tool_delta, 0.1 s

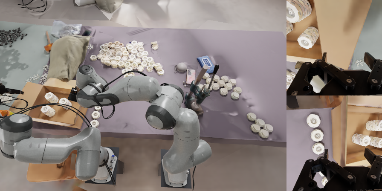R -414 929 445, -38 92 -5, -91 -37 16, 87. L -915 978 527, 18 93 32, -98 14 14, 87. Camera 1171, 0 89 46, 100 0 0

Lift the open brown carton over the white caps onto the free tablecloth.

R501501500500500500500 L503501505500500500501
